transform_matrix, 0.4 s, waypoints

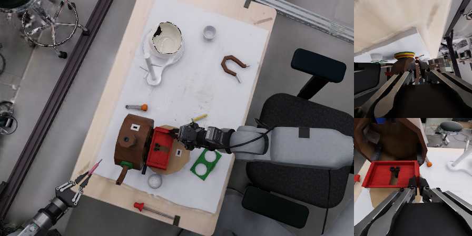R 461 -278 115, 68 31 -66, 42 -91 1, 8. L 596 19 80, 1 -88 -48, 100 -2 7, 9. Camera 399 -233 1037, 8 -11 -99, -78 -62 1
right matrix: 0.600 0.424 0.679 0.461 0.285 -0.906 0.314 -0.278 0.748 0.005 -0.664 0.115; gripper: 0.008
left matrix: 0.069 0.998 0.013 0.596 0.480 -0.022 -0.877 0.019 -0.875 0.066 -0.480 0.080; gripper: 0.009

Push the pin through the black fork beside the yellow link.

right matrix: 0.599 0.424 0.679 0.461 0.285 -0.906 0.314 -0.278 0.748 0.005 -0.664 0.115; gripper: 0.000
left matrix: 0.094 0.980 0.177 0.585 0.478 0.111 -0.871 0.021 -0.873 0.167 -0.458 0.122; gripper: 0.000
